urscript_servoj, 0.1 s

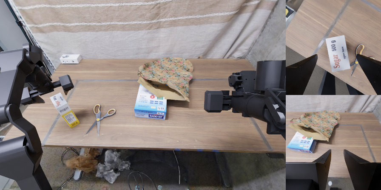R joints 0 70 75 -45 0 0, 350 -248 283, 77 1 -64, 0 -100 -1, 26. L joints 20 121 127 -79 -4 -12, 433 415 196, 26 17 -95, 53 -85 -1, 86. Camera 28 9 644, 68 4 -73, 2 -100 -3
servoj([0.0030, 1.2148, 1.3017, -0.7828, -0.0036, 0.0033]) # right
rq_move(177) # right
servoj([0.3436, 2.1060, 2.2250, -1.3793, -0.0690, -0.2018]) # left
rq_move(0) # left

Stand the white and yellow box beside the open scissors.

halt
